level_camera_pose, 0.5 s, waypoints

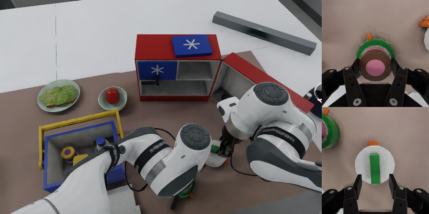R 222 697 295, -6 100 6, 36 -3 93, 50. L 80 758 194, 0 100 -1, 94 0 35, 66. Camera 834, 0 83 55, 100 0 0
R556674324494600506536497593050 L520690299500600499594500535066

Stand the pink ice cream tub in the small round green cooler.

L520690300500600499594501535025
